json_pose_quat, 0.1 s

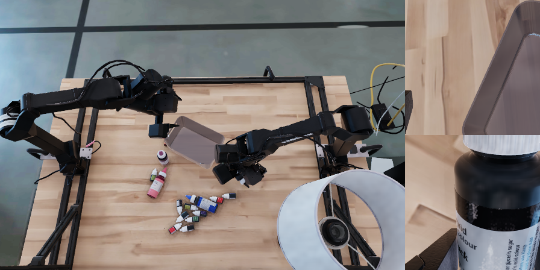R -20 -111 55, 3 19 -98, -55 82 14, 35. L 114 78 224, 17 -62 -76, -96 7 -27, 80. Camera -320 -24 1027, 40 2 -91, 0 -100 -2
{"right": {"position": [-0.020, -0.111, 0.055], "rotation": [0.041, -0.285, 0.954, 0.088], "gripper": 0.035}, "left": {"position": [0.114, 0.078, 0.224], "rotation": [0.145, 0.605, -0.718, 0.313], "gripper": 0.080}}

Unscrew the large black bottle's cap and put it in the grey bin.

{"right": {"position": [-0.008, -0.113, 0.064], "rotation": [0.029, -0.238, 0.966, 0.097], "gripper": 0.000}, "left": {"rotation": [0.145, 0.604, -0.718, 0.313]}}
